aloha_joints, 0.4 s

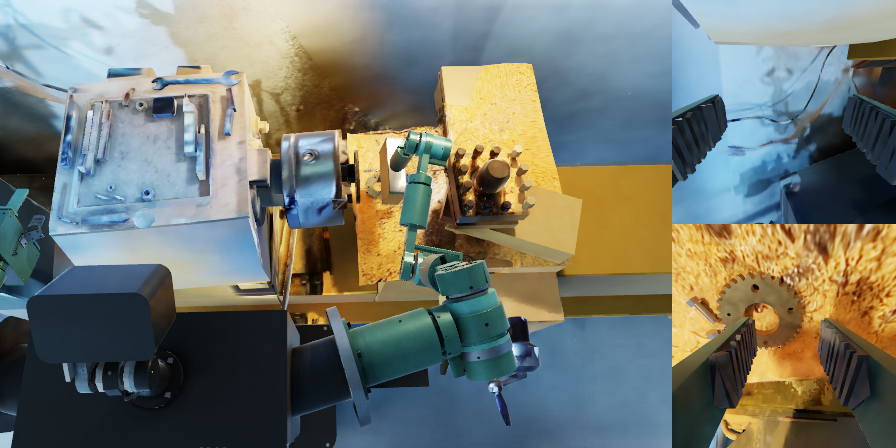R joints -75 84 117 -83 6 97 79, 471 -374 15, 6 12 -99, -100 1 -6, 41. L joints 122 70 -72 -118 58 40 15, 356 463 224, 93 -2 -38, -38 2 -93, 80. Camera -82 -213 1308, 33 -2 -94, -3 -100 1
[2.121, 1.225, -1.258, -2.065, 1.008, 0.697, 0.260, 1.00, -1.309, 1.472, 2.041, -1.440, 0.112, 1.688, 1.371, 0.51]

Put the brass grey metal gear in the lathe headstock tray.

[2.121, 1.225, -1.258, -2.065, 1.008, 0.697, 0.260, 1.00, -1.310, 1.486, 2.045, -1.429, 0.113, 1.671, 1.385, 0.51]
